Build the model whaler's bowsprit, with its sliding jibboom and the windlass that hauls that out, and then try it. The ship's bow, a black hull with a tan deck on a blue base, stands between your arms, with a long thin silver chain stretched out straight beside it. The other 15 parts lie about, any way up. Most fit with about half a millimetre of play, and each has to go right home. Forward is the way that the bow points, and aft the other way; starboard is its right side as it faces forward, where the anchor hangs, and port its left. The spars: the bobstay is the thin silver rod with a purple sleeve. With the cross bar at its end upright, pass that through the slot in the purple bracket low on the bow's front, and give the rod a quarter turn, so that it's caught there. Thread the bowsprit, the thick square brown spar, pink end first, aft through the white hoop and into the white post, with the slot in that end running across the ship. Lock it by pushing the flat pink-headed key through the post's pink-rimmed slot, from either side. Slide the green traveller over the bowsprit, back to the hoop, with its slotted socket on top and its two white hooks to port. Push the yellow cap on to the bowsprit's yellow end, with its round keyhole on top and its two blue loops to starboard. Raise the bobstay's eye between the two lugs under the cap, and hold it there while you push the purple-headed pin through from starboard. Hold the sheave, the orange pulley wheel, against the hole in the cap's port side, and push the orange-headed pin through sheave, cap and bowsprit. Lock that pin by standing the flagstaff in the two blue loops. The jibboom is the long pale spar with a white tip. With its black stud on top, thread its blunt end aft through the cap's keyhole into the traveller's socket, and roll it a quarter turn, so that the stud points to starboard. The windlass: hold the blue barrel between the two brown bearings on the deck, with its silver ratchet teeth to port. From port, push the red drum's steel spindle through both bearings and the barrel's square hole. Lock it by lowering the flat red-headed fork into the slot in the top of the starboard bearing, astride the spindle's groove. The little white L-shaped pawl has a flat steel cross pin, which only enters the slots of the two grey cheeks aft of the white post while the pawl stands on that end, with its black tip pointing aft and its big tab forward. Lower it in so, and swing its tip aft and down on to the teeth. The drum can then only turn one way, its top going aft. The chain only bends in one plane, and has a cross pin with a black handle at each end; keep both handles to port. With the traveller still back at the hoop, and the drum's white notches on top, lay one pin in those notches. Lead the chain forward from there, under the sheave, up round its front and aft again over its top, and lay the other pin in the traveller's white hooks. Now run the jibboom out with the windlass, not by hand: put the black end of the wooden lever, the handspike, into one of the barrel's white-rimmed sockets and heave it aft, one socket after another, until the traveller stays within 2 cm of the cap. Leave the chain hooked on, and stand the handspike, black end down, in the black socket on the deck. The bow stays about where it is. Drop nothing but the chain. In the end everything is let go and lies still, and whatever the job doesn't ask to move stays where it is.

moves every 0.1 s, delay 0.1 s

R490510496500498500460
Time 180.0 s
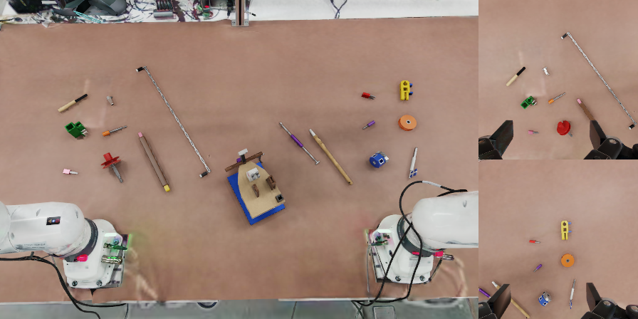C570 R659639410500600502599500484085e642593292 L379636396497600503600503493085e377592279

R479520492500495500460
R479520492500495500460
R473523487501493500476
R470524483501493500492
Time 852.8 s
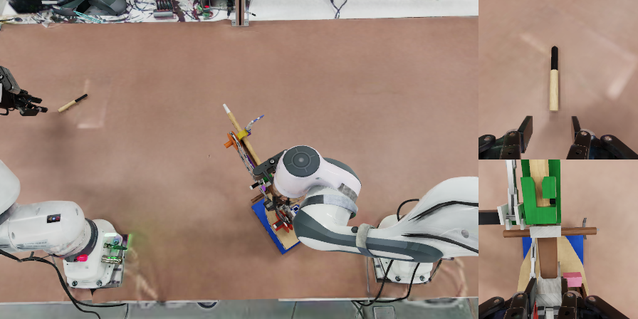C570 R535722292503600497584499555029e628594254 L307743387536588531565501424045e357609312

R500500500500500500518
R501502499500500500511
R505510496
R507515494
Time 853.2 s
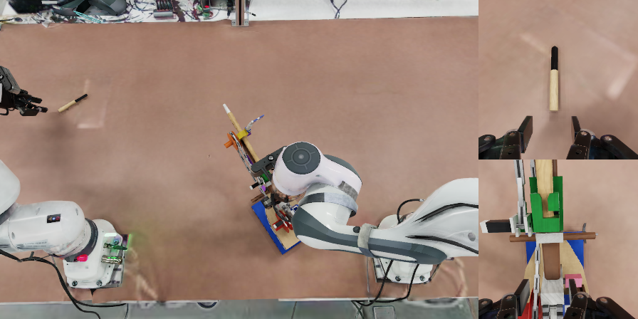C570 R533718294501600499584500555047e629594253 L307743387536588531565501424045e357609312

R507516495
R505514495
R500510496
R496506497
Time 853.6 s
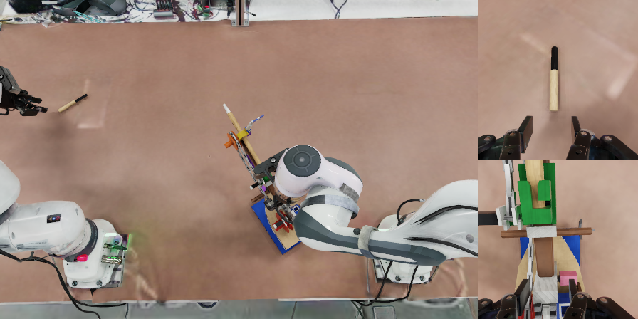C570 R536720293503600499584498555047e629594253 L307743387536588531565501424045e357609312

R495503498
R495502498
R496501499
R497500499
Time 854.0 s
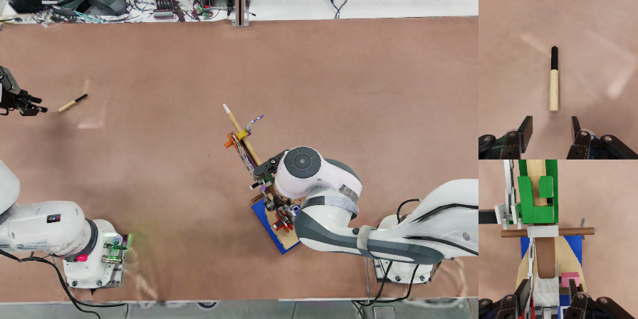C570 R535722293503600498583499555047e628594254 L307743387536588531565501424045e357609312

R498498500
R498497500
R498497500
R499497500
R499497500
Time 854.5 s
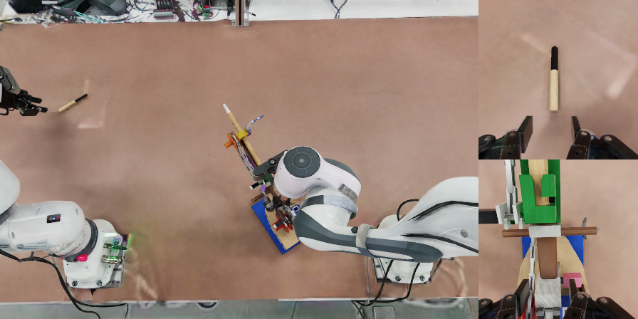C570 R535722292502600497583500555047e628594255 L307743387536588531565501424045e357609312

hold
hold
hold
hold
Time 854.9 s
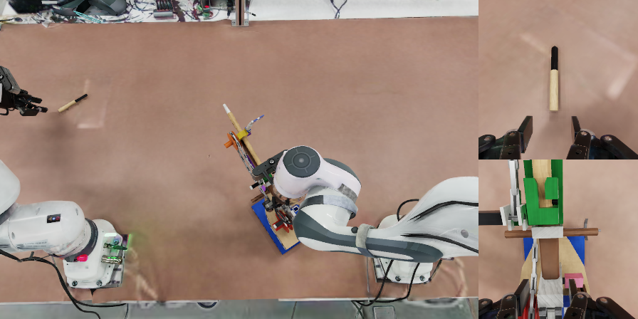C570 R534722292502600497583500555047e628594255 L307743387536588531565501424045e357609312

R502500500
R504500499501500500500
R506500498501499501500
R508499496502499501500
R511500496504498502500
R512500499504498501500
R512500503505498501500
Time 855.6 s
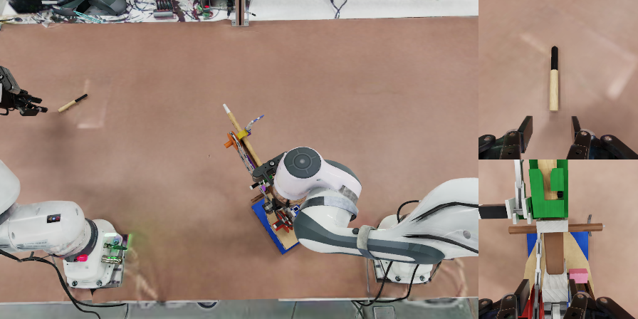C570 R534722290501600496584502555047e629594255 L307743387536588531565501424045e357609312

R509500508505498501500
R506500510505498501500
R504500512504498501500
R502500513504498501500
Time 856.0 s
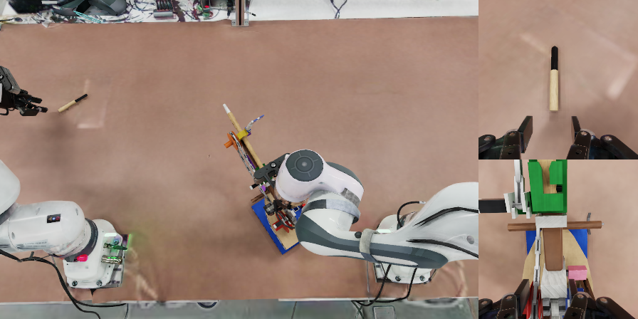C570 R535721289501600496584501555047e629594253 L307743387536588531565501424045e357609312

R500500515504499501460
R498500516504499501460
R497500517504498501460
R492500515504498502471
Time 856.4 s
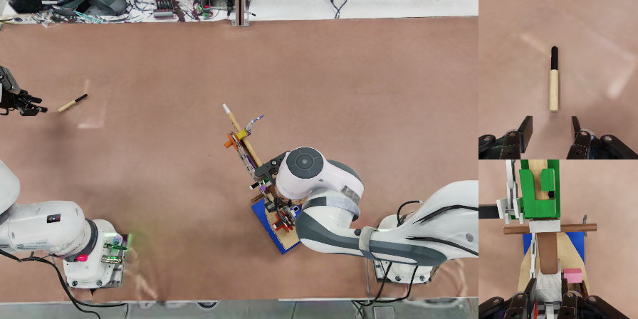C570 R535721291501600497584501554029e629594253 L307743387536588531565501424045e357609312

R489500518504498502472
R486500521504499502472
R484500524504499502490
R481500527504499502490
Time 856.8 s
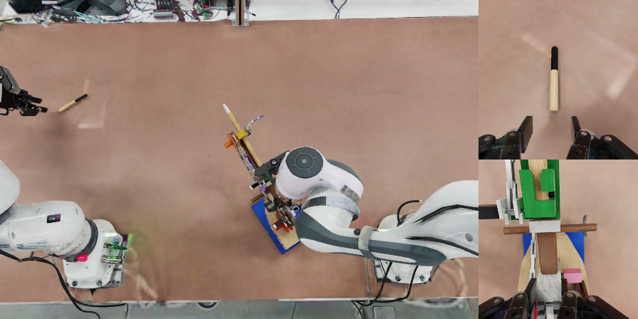C570 R535721291502600497584500554029e629594254 L307743387536588531565501424045e357609312

R478499529503500502490
R500500500500500500490
hold
R504500496
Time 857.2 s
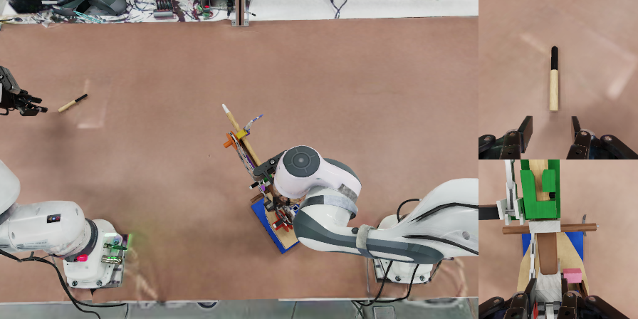C570 R535721292503600497584499555029e628594254 L307743387536588531565501424045e357609312

R504500496
R503499496
R503498496
R503496497
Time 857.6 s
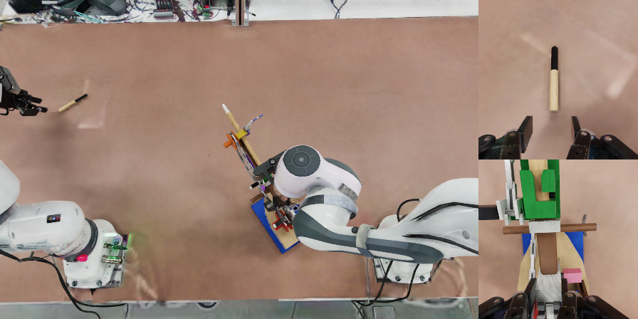C570 R535721292503600496584500555029e628594254 L307743387536588531565501424045e357609312

R503495497
R502494497
R502492497
R502491497
R502490497
R502488497
R501487498
R501486498
R501484498
R501484498
R501484498
R500484498
R500484499
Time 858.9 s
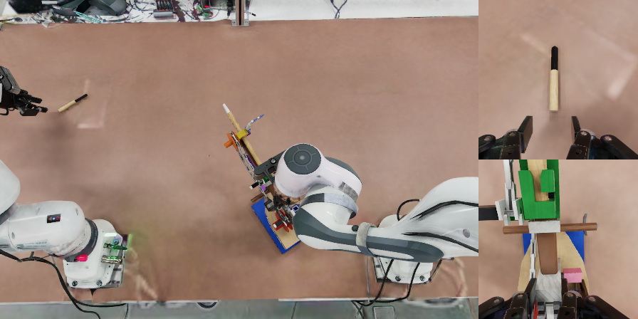C570 R536721291503600495584501554029e628594254 L307743387536588531565501424045e357609312

R499484499
R500500500500500500490
hold
R501505500
R501505500
R501505503
R501505507
R501505510
R502505514500501500490
R502505518
R502505521
R502505525
R502505529500502500490
R501505532
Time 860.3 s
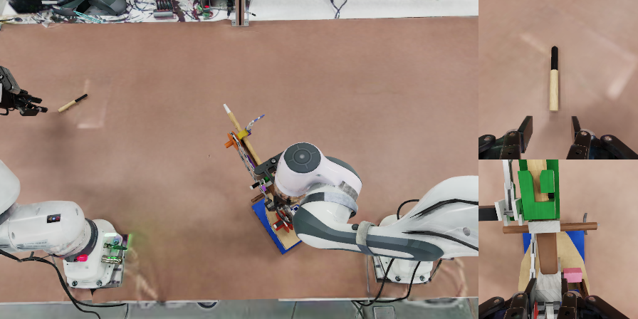C570 R536721291503600494584501554029e628594255 L307743387536588531565501424045e357609312

R501505536
R499505539502503501490
R498505542503503501490
R500500500500500500490
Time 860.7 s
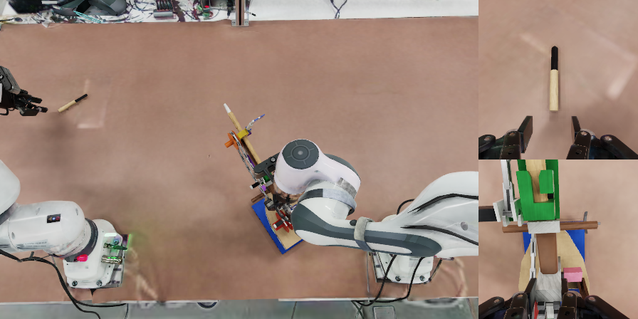C570 R536721291504600492585501553029e628593256 L307743387536588531565501424045e357609312

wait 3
L514500494497500498491
L528499487495500496491
L531499485494500496492
L538498480493501495500
L544494476493501495500
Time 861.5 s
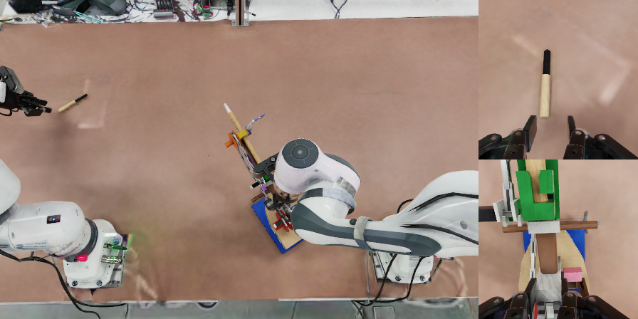C570 R536721291504600492585501553029e628593256 L312745386539588528565495424036e358609312

L548491472493500494500
L539489476495500496500
L541489475495500495500
L544489474494501495500
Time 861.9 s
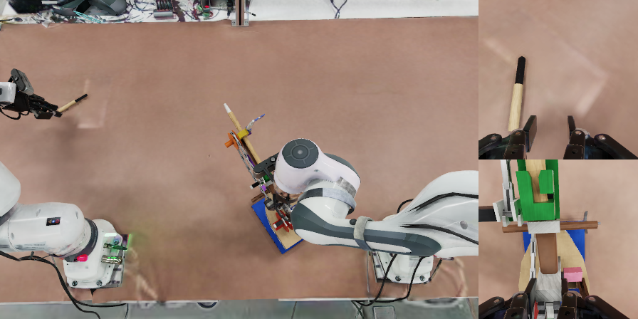C570 R536721291504600492585501553029e628593256 L323745382544587522565486425036e361607310

L548490471493501494500
L540491477495501496500
L541491477495501496500
L544491475494501495500
